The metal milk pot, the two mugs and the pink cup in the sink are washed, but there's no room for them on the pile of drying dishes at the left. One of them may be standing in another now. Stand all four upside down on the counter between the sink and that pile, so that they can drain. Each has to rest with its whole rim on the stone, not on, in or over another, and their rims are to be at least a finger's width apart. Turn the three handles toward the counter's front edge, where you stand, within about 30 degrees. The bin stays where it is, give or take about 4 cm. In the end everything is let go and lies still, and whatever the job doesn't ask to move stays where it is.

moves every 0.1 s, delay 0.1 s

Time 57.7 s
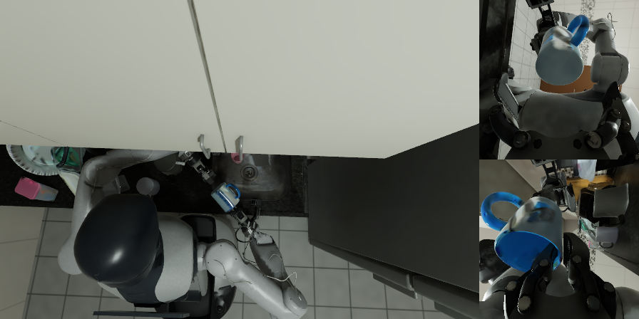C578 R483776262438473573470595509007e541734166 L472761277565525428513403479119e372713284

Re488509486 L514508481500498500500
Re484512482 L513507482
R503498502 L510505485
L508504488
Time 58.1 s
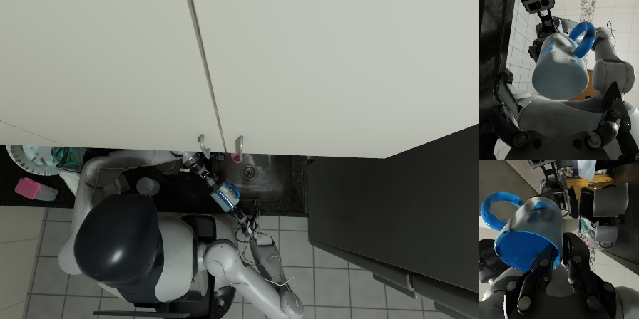C578 R483776262437473573471595510007e538736162 L477763271566525429513403479119e374712283

Re482513483 L505503493
Re477517479 L503502495e507494498
R502498501 L502501498500500500460e506494498
L501502499500500501460
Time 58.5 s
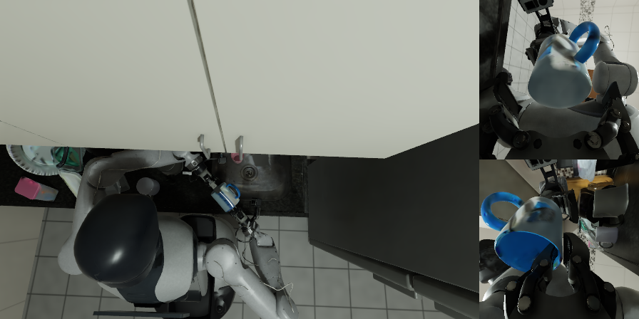C578 R483776262438473573471595510007e534739159 L479764268566524429513403479114e376711283

L500501500500500500460
L499501500500500500460
L499501500500500500460
L500501500500500500460
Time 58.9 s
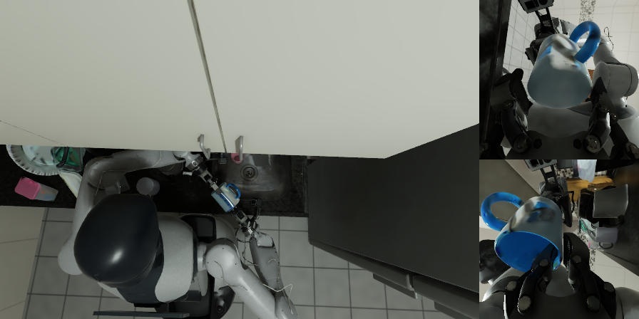C578 R483776262438473574471595510007e533740158 L480764268566524429513403479088e377711282

hold
R499500499500499500528
R499500500500499500528
R501500501500500500522
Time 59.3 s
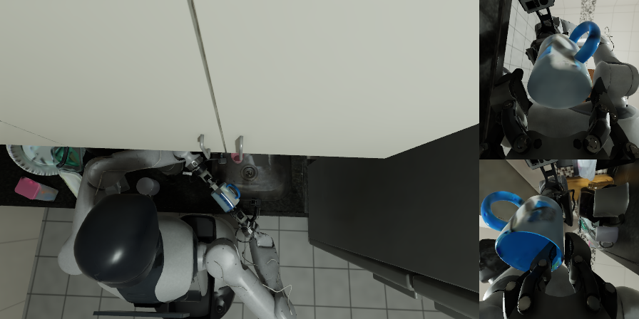C578 R483776262437473573470595510019e533740158 L479764268566525429514403479088e377711282

R502502501499501500505 L501498500
R502503500 L501498500
R501502500 L501498500
R501502500
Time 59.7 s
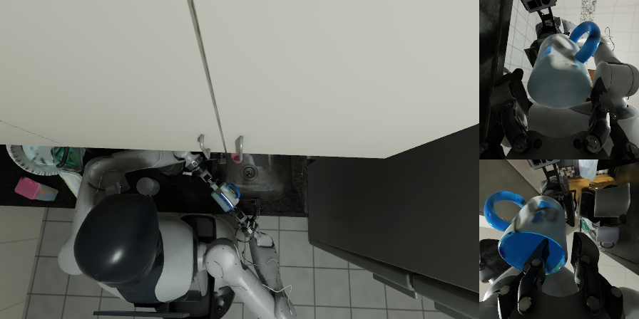C578 R483776262437473573470595510033e533740158 L479765268566525429514403479088e377711282

R510505489 L493499505502502500490
R520508478 L486500511505504500490
R520510480e482500485 L486500513505503500490
R516514502498500494500e486513490 L486504510507504500490
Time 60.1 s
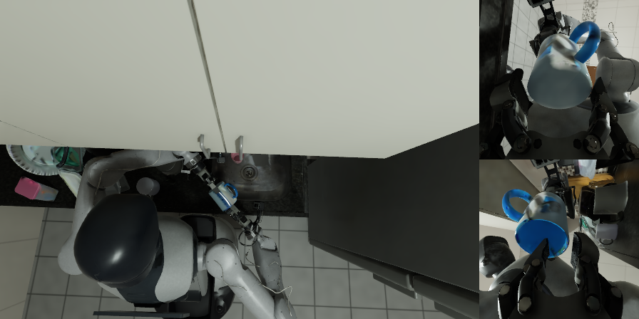C578 R487778257437473572470595509033e532739157 L476764270564527428512404475088e376711282

R516516523498501489500 L482509507509507500490
R515517530498500487500 L481510508510507501490
R510516530497499488500 L483511507510507501490
R507516532497498488500e514513517 L483511506511508501490
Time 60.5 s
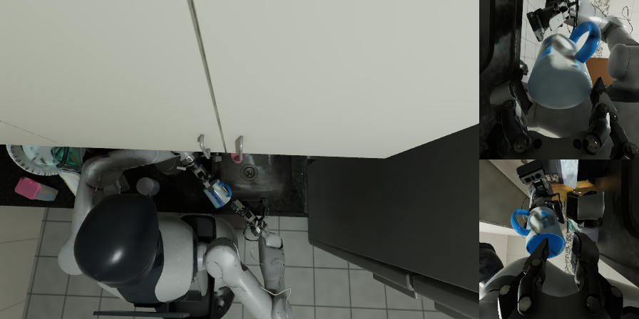C578 R493785264434486574483599504033e531743157 L470768272557535426509407463088e375709282

R506515533498498488500e515512520 L483512505511508501490
R504508522499499492500 L489507504507505500490
R503508522499499492500 L490507503506505501490
R504514528497500490500 L488509503509507501490
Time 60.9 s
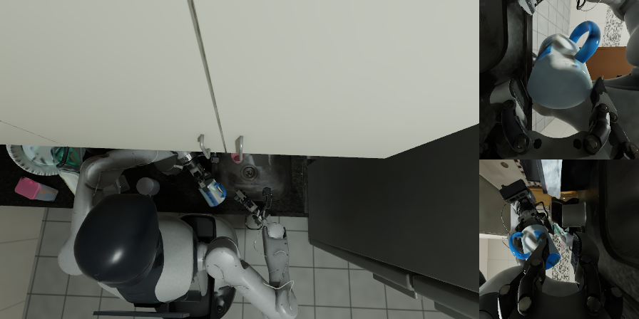C578 R495791274432498573498600500033e537746164 L464771274550544426505413452088e376708282

R505515534497499488500 L486511504511508501490
R501508520499499492500 L491506503506505501490e495501501
R501508521499499492500 L492506502506505501490e495502501
R503514527496500489500e518495528 L491506502509507499490
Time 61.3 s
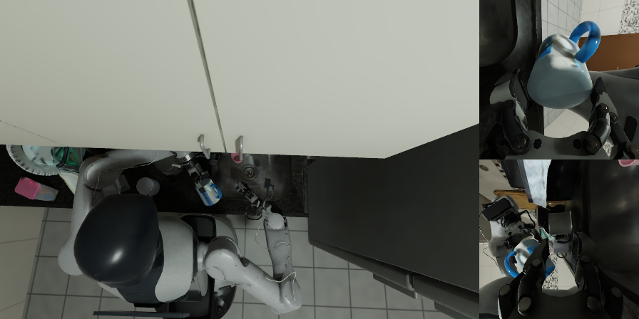C578 R497796284433510573511599496033e542747172 L460775275542553427502419442088e376706281

R504514530497499488500e520492532 L491507503510507500490
R502515529496498486500 L490507503511508501490
R503517531495499484500 L490509502513511501490e498494499
R500509522498499489500 L493505501510508501490e495500501
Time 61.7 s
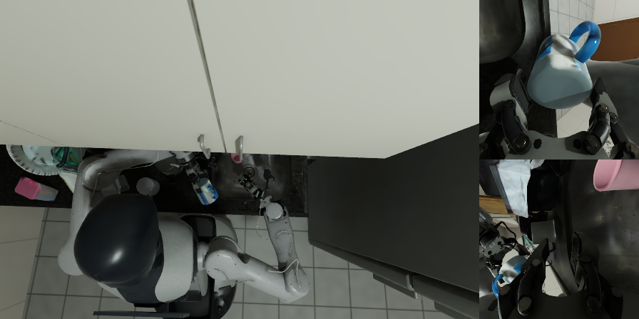C578 R499803296436527572529595490033e548745182 L456778276534564431494428431088e376704281

R500509520498499488500 L496503500509507499490
R503514522495500484500 L493506501512510499490
R502511525495499482500 L491507501514513500490
R499509523496498483500e510480537 L491507502515513501490e498495499
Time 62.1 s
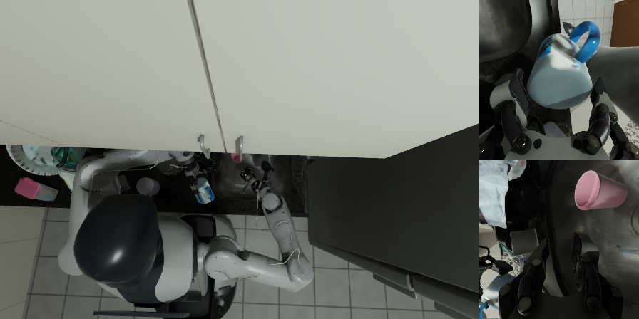C578 R501809305444544571547587484033e552742193 L453781276526574438483440422088e375702280

R499508521496498483500e508480537 L491507502514513501490e494499501
R499510517495498482500 L494505500513513499490
R499509516495498482500 L493507500513513500490
R498508516495497483500 L492506501514513500490
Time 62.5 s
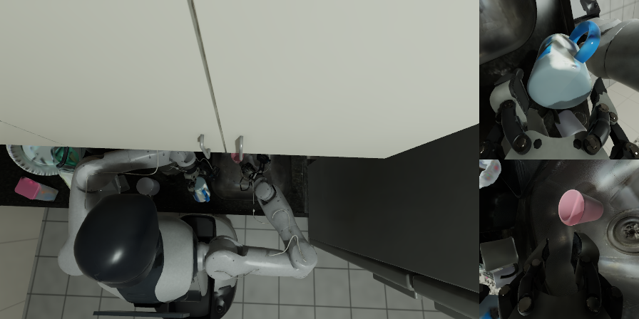C578 R503814312457561566567571478033e555735207 L449784277514586451468457416088e375700280

R498506516496497483500 L493506501514513500490e493500501
R499506515496498483500 L493506500513513500490e492503502
R499506514496498484500 L494506500512512500490
R498507513495498484500 L494507500512512500490
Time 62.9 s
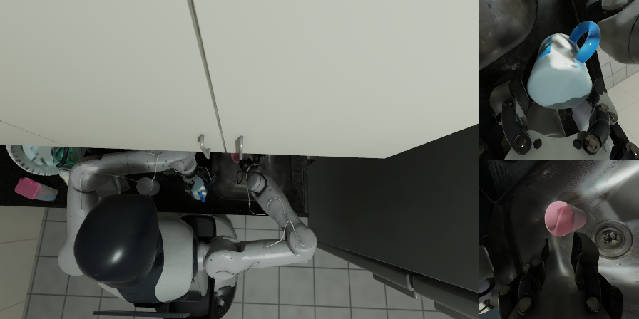C578 R504817318473574561582551475033e554728221 L446787277506594466452473416088e373698280

R499508511495498483500 L494506501513513500490
R498507510496497485500e490494532 L495506502512512500490
R497505506498498491500e493499519 L497503501508507500490
R498505504498499492500 L498503501507506500490
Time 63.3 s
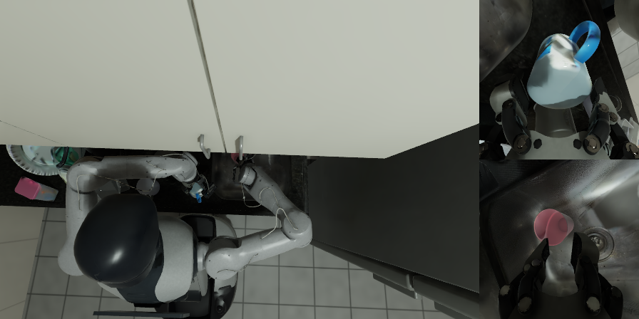C578 R504820322488582556591531474033e551723234 L444790278502598481439486422088e373697279

R499505504497499491500 L498504502508507500490
R498503506497499492500 L498504501507507500490
R498503504498499494500 L498503501505505500490
R499504503499499494500 L499503502506505500490e504491495
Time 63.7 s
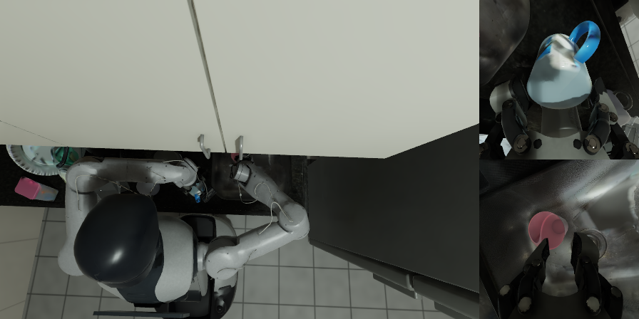C578 R505822323497585553594520473033e548722240 L443792278501599490432493427088e373696279

R499504502498499493500 L499503502507506500490e505489494
R499504502498499493500 L498504502507506500490
R498503503499499495500 L498504502506505500490
R498502501 L498502502503503500490
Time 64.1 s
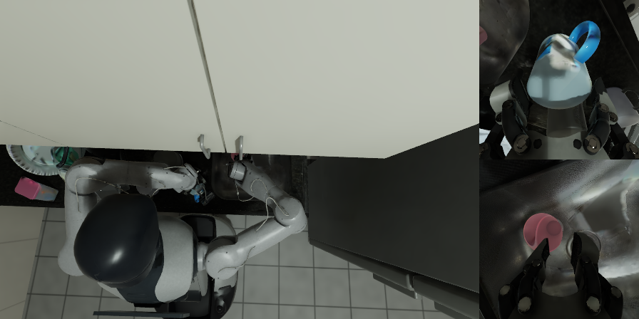C578 R505823324505586551596510474033e545721245 L443793278501600498427499432088e374694278

hold
L500500502e503496498
L500500502e503496498
L499500503
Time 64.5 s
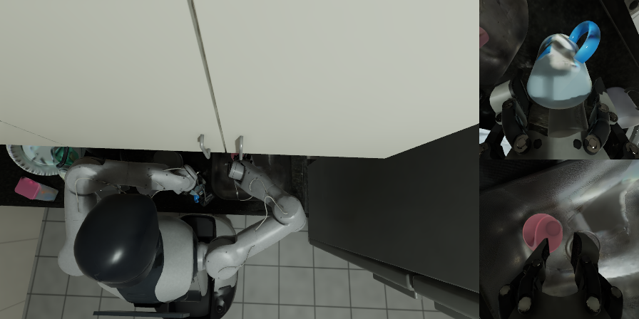C578 R505824324506586551596509474033e544721246 L443793278501600499426500433088e374693277

L499500502
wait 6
R501510502499500499500 L500504500499500500490
R501520504 L500508501497500500490
R501524504499499499500 L500510500497499500490
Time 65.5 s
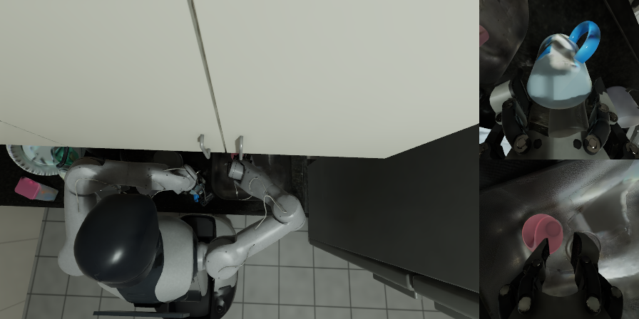C578 R505826325506586550596508474033e544722248 L443794279501600499425500433088e374693277

R501523503 L500509500497499499490
R501518503 L501508499
R501514502 L500506501e503501500
R500509501 L500504500e504498498
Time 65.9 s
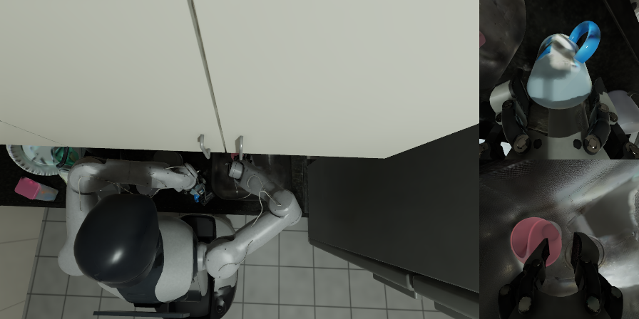C578 R505834326506587550596508474033e541725252 L443797279502600496426498433088e374696278

R500506501 L500502501
R500503501500500500466 L500501501501500500529
R501501501500500499466 L500500501500500500529
R501500501500500500478 L500500500500500500525
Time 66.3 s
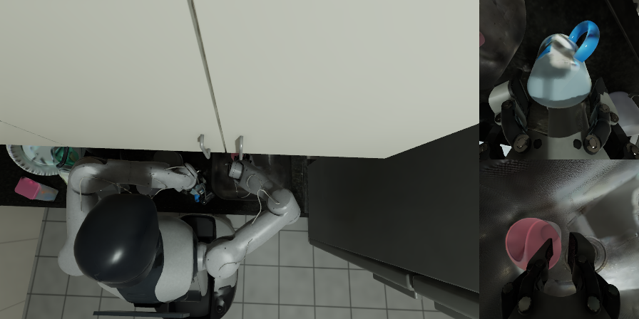C578 R505836326507587550596507475013e540726253 L443798279502600496426499433100e375695278

L500500500500500500507
L500500499
hold
hold
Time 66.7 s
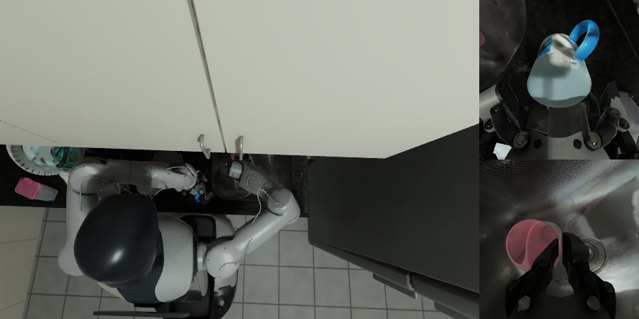C578 R505836327506587550596507475005e541726252 L443798279502600496426499433116e374695278

R499485499500500503496 L500484500499500499500
R498471497500500507496 L500467500499499498500
R494462496501499511496 L502468506499496494500
R491463493500499513496 L503479508498495490500
R491466492500500512496 L502486507496494489500
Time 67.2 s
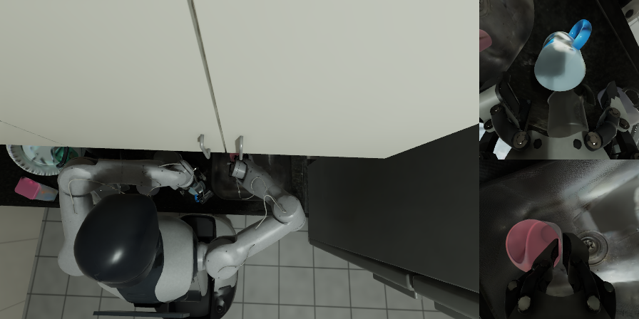C578 R502826324496587548595518476005e545722245 L443788280508600494428501431116e369691276

R489466491500500513496 L502488507495494488478
R487466489500500514496 L503489509496493488478e474500500
R489469490501500513496e513509467 L502491509496494489486e479498498
R487469489501499514496e512513466 L501490511496494488500
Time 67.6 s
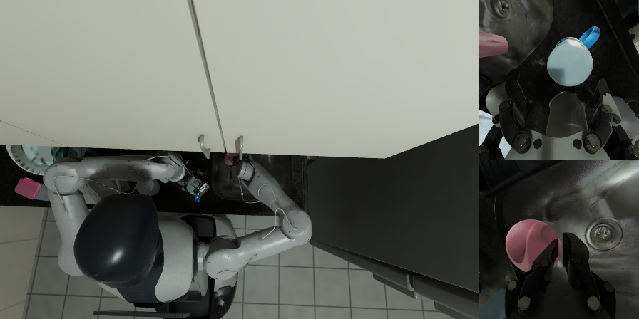C578 R497813320480586547591534476005e550721234 L445783282525596489435509425096e358692277

R485468488500499517496 L502489513496492486500
R490476492500500512496 L502493509496494490500
R492478493500500513496 L502493507496495489500
R488476490500499517496 L504491510495493485500
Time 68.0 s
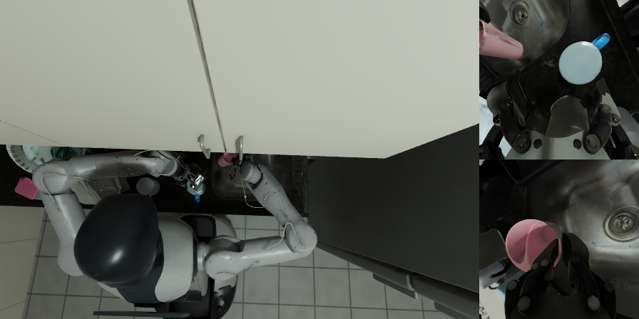C578 R492803315463581546583551477005e554725222 L446779287541590488444515419095e349694277

R489475491500500520496 L503490512494491482500e471512497
R490477492500500520496 L503491511494491482500e474511496
R493481493500500519496 L500493510494491484500
R495483494499500519496 L501494510494492484500
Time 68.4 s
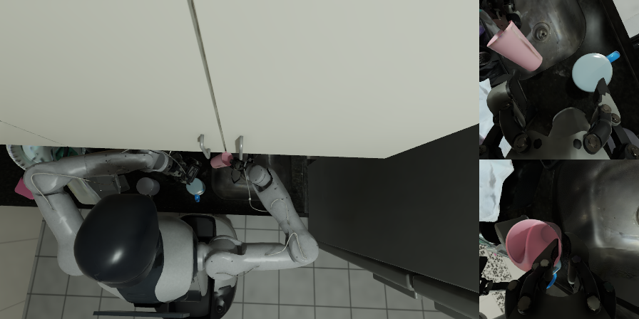C578 R487794311441568544567571478005e555730214 L448775291564576488458521412095e338699276

R496486494499500519496 L501495508494492483500
R496489495499500518496 L502494508494491482500
R496491494498499518496 L501495506494492483500
R496491494498499518496 L502496506494492483500e487513496
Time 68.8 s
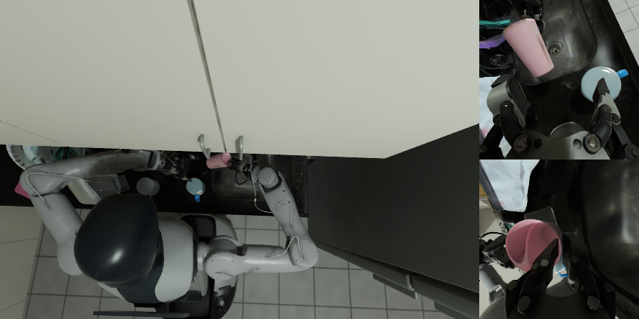C578 R484787309424550543545587478005e555732210 L450771295582557492474523406095e329707275

R497493495498499518496 L502496506493492483500e491510497
R496493495498499518496 L500499505493492484500
R495494495498499517496 L501499505494491484500
R495494494498498517496 L503500503494491484500
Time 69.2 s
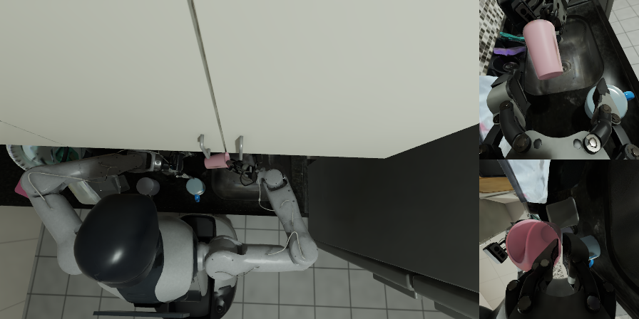C578 R482783307413528541520595478005e555732212 L451768298594534499491520402095e325713274

R495495494498498516496 L504500502494493485500e503509503
R496497495497499513496 L504500502494494487500e508502505
R496498496498499510496 L503503502496495491500
R497500498499499505496 L501502501498497495500
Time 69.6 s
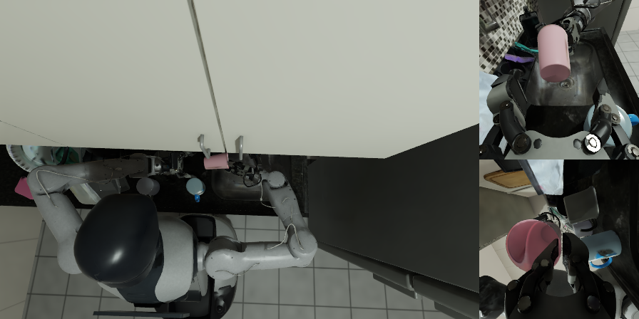C578 R480779305409509539500597476005e555731216 L453767300599514507505513401095e325717274

R497500498499499504496e500504502 L502503500498498495500e509496505
R497497497499499506496e500505502 L503501501498497494500e513494507
R498498497499500507496 L503503500498497495500
R498498497499500507496 L503502501497497494500
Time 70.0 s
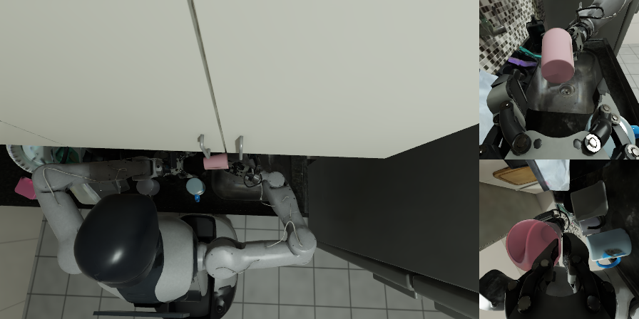C578 R479778304408502538492597475005e555732218 L454767300599506511510510401095e328717276

R497497498499499506496 L504502500497497494500e512500506
R498500498499499503496 L502502501499498497500e511495505
L501503499
hold
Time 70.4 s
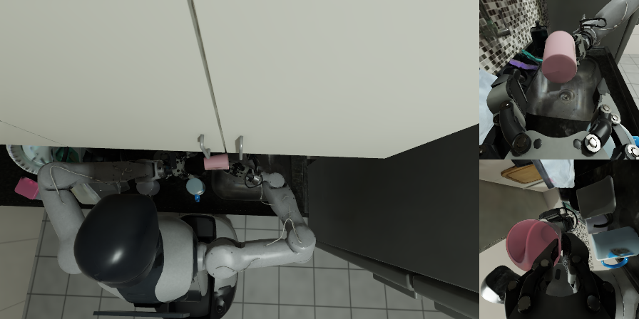C578 R479777304408497538486596474005e555732219 L455767300599500514514506401095e331718278

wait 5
L509499501500501499500
L518498503
L522498502501502499500
L521499502e528492509
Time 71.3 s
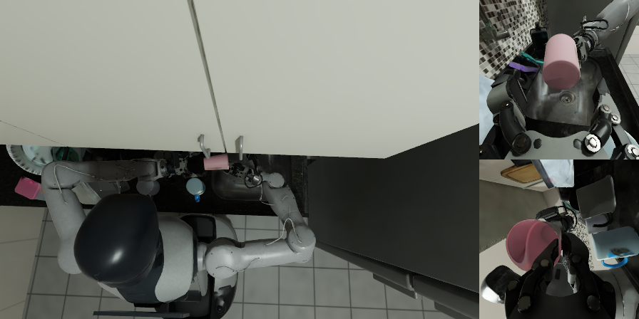C578 R479777303408497538486596474005e555732219 L459766301599499513513507401095e335718279

L517500502e527488508
L514501500
L508501501
L505500500
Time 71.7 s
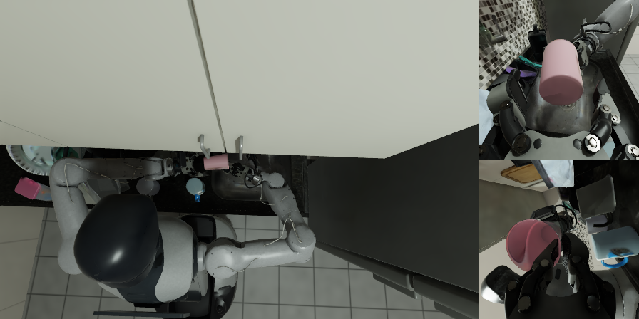C578 R479777303408497538486596474005e555732219 L466766302599499512512508401095e343715282

L503501500499500500460e509494501
L502501500499500500460e508494501
L500501500500500500460
L499500500500500500460
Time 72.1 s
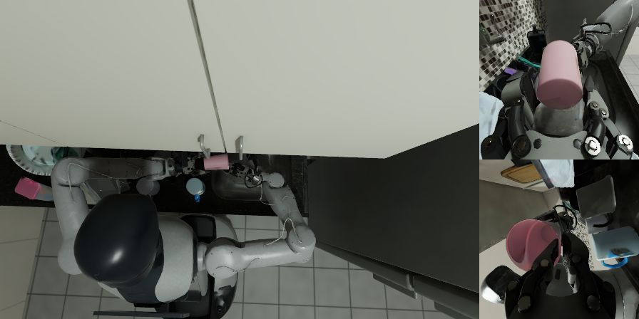C578 R479777304408497538486596474005e555732219 L467766302599499512512507401064e346714282

L499500500500500500460
L500500500500500500460
L500500500500500500460
R500500500500500500526
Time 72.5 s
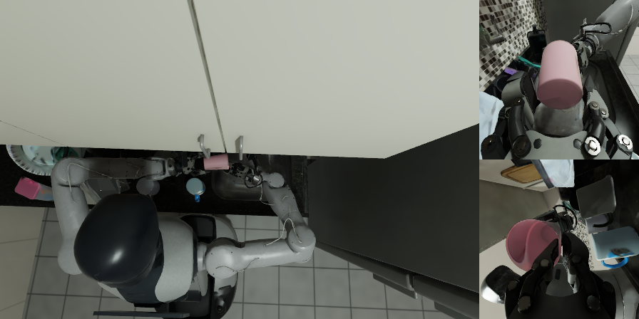C578 R479777304408497538486596474005e555732219 L467766302599499512512508401063e346714282

R500500500500500500526
R500500500500500500520
hold
hold
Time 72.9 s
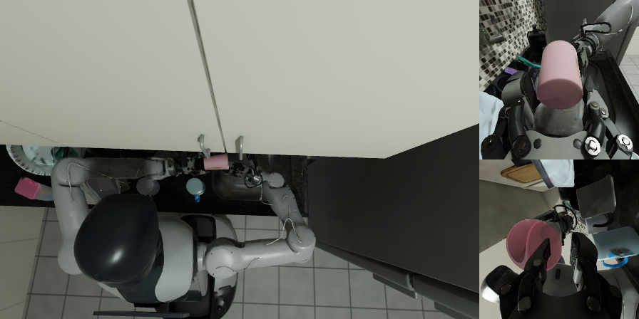C578 R479777304408497538486596474029e555732219 L467766302599499512512508401063e345713282

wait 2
R503500500 L491501501499499503490
R505500500 L482502502498498507490
R507501501 L479507504496496512490
R508500501 L482511504495495515490
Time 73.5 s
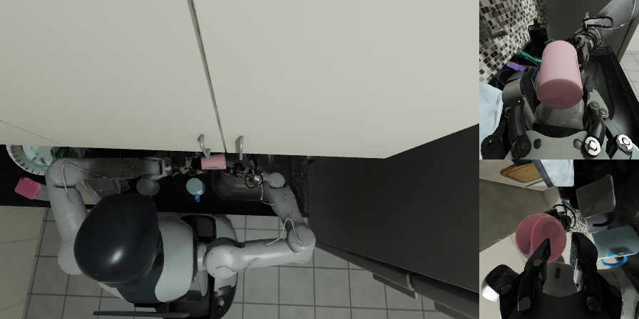C578 R479777303407496537486596474029e555732219 L462768303599506514514506401063e342710281

R508500500 L486513504494495517490
R508500500 L488514504494495518490
R508500501 L489514504494496518490
R509500501 L490514503494496517490
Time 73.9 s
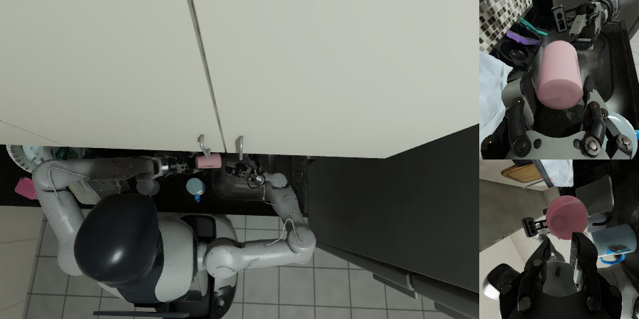C578 R482778303407497537486596474029e555732218 L456774305593532520520501402063e340701277

R509500500 L492513503495496517490
R510500500 L493512502494496518490
R510500501 L494509502494496517490
R510500501 L495508503495497517490
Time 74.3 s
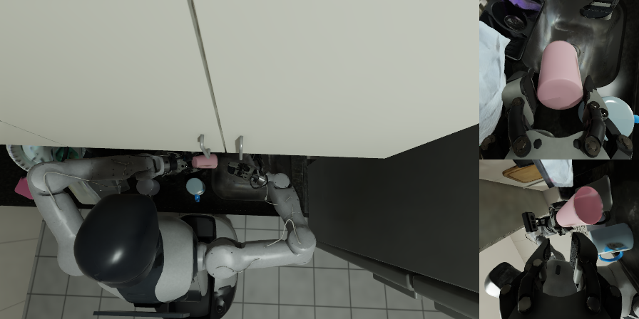C578 R485778303407497537486596474029e555732218 L452780306580556521527498404063e344693275

R510500501 L495508503495497517490
R510500501 L496507503495496517490
R510500501 L497507503494496517490
R511500500 L497507503494497517490
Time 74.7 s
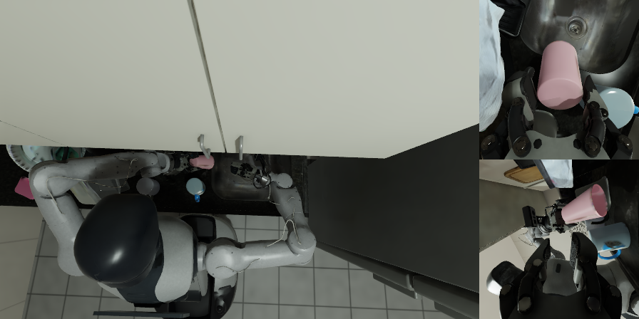C578 R488778303407497537486596474029e555732217 L449784307562576519533497406063e351687274

R511499500 L497507503494497516490
R511498500 L498507503495496516490
R510496501 L498507502495496517490
R510496501 L499507502494497517490
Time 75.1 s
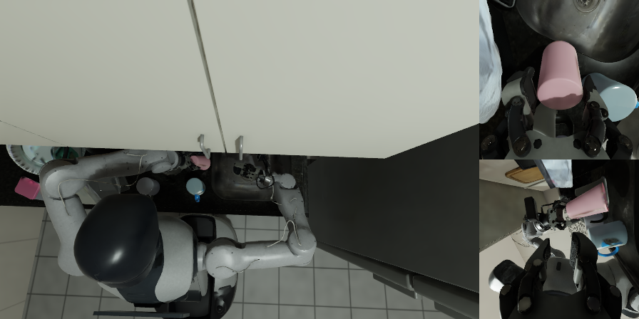C578 R492778302407497537486595474029e555732216 L447788308541590515540497408063e362685273

R507497501 L501503502497498509490e516505502
R506497501501500500540 L502504501497498507490e513507503
R506496501501500500540 L499507498495498509490
R507497502500501500540 L501507499496498510490
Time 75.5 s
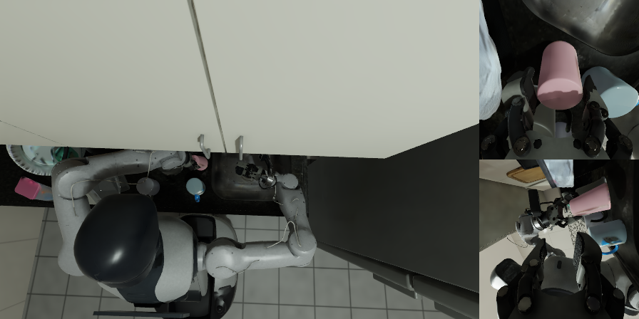C578 R494777302407497537486596474050e555732216 L446790309525596511543498410063e370686274

R504497501500501500539 L501504499498499506490
R504497501500501500528 L501504500498499505490
R505497501500500500514 L499505500497498507490
R506497501 L500507499496498508490
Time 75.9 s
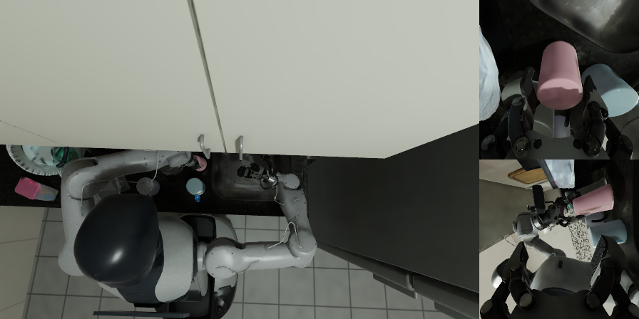C578 R496777302407497537486595474097e555732215 L446791309515599507546500411063e376688274

R505498501 L500506499497498507490
R502498501 L500504499499499503490
R502498501 L500502499
R501498501
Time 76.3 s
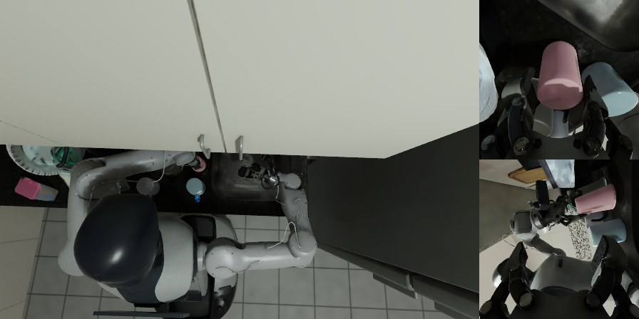C578 R497776302407497537486595473098e555732215 L446792309508600505547500412063e381690274

R501498501
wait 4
L500505500
L500508500
L500510500500500499490
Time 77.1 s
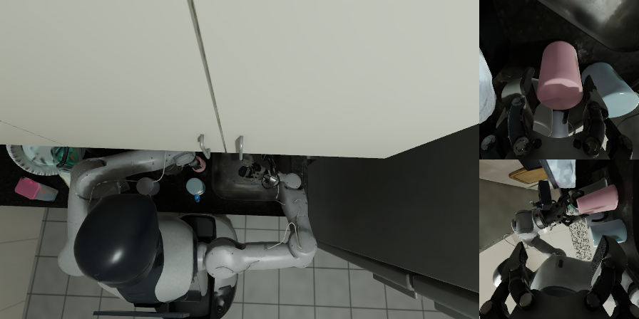C578 R497776302407497537486595474098e555732215 L446794308508600505547500412063e381691274

L501509500
L500508499
L500506500e495508505
L500504500e495508505
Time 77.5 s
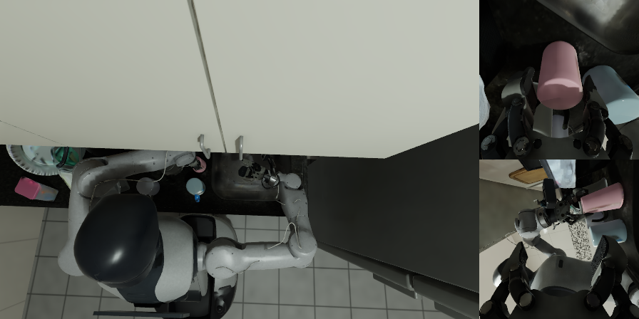C578 R497776302407497538486595474098e555732215 L446797309509599505547500412063e380692275

L501502498
L501500499499500500532
L501500500500500500532
L501499500500500499528
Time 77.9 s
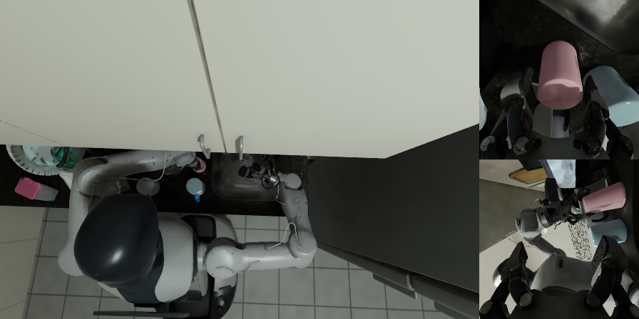C578 R497776302407497538486595474098e555732215 L446798309509600504548500412076e379694276

L501499500500501499509
hold
hold
hold
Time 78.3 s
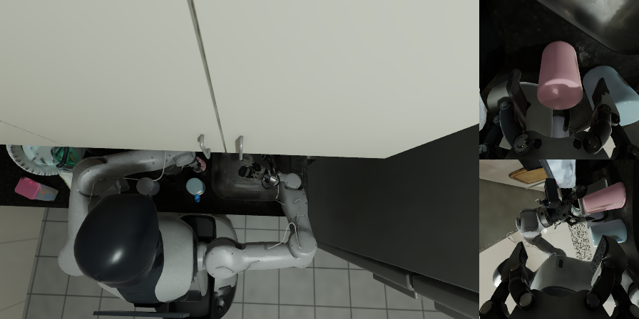C578 R497776302407497538486595474098e555732215 L446798308510599504547499412094e379694276

hold
L499483499
L498467499
L499456500
L500456499
L501463498501499500500
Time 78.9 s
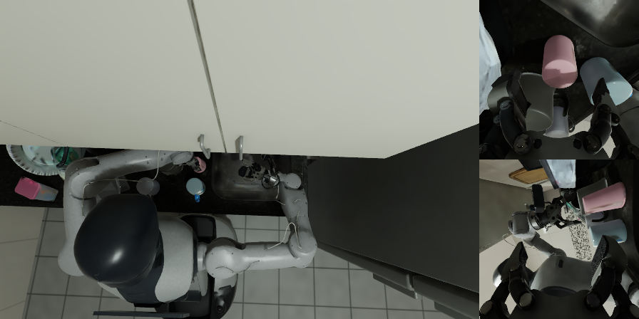C578 R497776302407497538486595474098e555732215 L445785308510599504547499412094e376688274

L501471499502498499500
L500485499e494495498
L499495499
L500501498
